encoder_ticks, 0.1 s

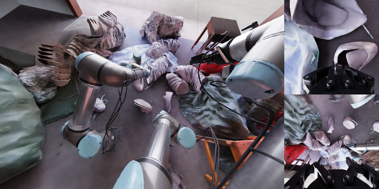R joints 45 -127 111 -94 -70 -41, 370 -323 616, 47 1 -88, 0 100 1, 87. L joints 57 -35 80 -138 -88 -112, 695 -15 70, 6 1 -100, -98 20 -5, 7. Camera 84 2 953, 35 -6 -93, -7 -100 3
2563,600,3307,979,1249,1583,87,2695,1653,2961,478,1048,777,7

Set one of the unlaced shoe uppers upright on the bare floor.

2563,600,3307,979,1249,1583,87,2695,1641,2963,488,1048,778,0
